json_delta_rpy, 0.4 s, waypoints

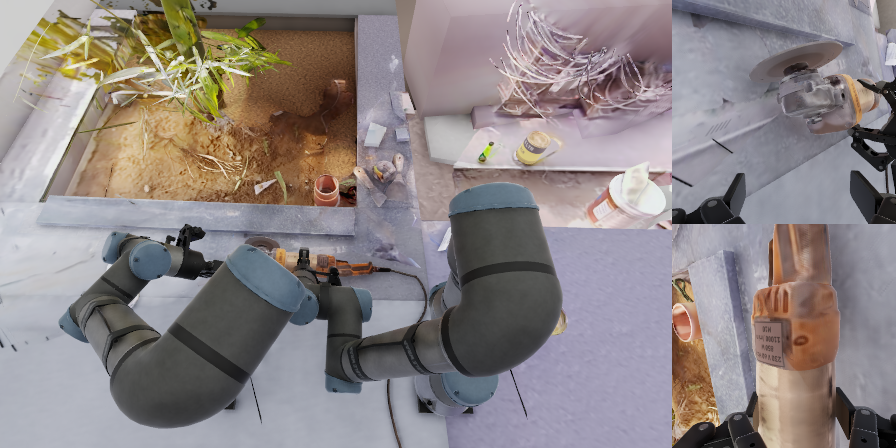R 311 80 61, 63 7 -77, -78 8 -63, 65. L 263 264 93, 8 -69 -72, -17 -72 67, 88. Camera -91 -8 1026, 49 -1 -87, 2 -100 2

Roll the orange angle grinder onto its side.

{"right": {"position": {"x": 1.9, "y": -0.5, "z": -2.4}, "rotation": {"roll": 0.3, "pitch": -5.7, "yaw": -0.8}, "grip": 0.27}, "left": {"position": {"x": 0.0, "y": -0.1, "z": -0.1}}}
